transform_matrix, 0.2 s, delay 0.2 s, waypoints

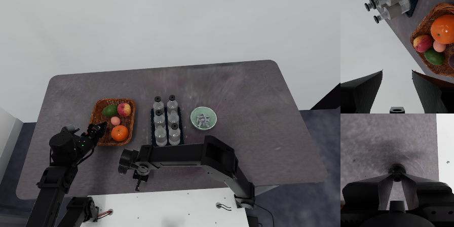R 143 99 38, 6 19 -98, -95 32 0, 13. L 280 226 232, 82 -42 -39, -10 58 -81, 50. Camera -93 -15 920, 51 -3 -86, -9 -100 -1
right matrix: -0.314 -0.947 0.064 0.143 -0.928 0.320 0.193 0.099 -0.203 0.001 -0.979 0.038; gripper: 0.013
left matrix: -0.564 -0.096 0.821 0.280 -0.703 0.577 -0.415 0.226 -0.434 -0.811 -0.393 0.232; gripper: 0.050

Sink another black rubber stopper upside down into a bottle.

right matrix: -0.350 -0.930 0.113 0.155 -0.819 0.362 0.444 0.080 -0.454 0.063 -0.889 0.077; gripper: 0.000
left matrix: -0.674 -0.011 0.738 0.257 -0.691 0.363 -0.626 0.171 -0.261 -0.932 -0.252 0.227; gripper: 0.056
